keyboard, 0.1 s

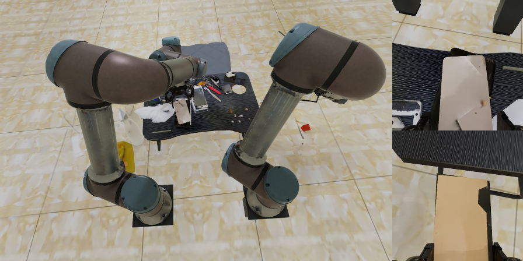R 423 932 680, -20 98 -5, -26 -1 97, 71. L -92 874 632, 8 90 -42, -97 -3 -25, 78. Camera 930, -2 87 49, 100 2 0

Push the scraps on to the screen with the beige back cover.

R> x10
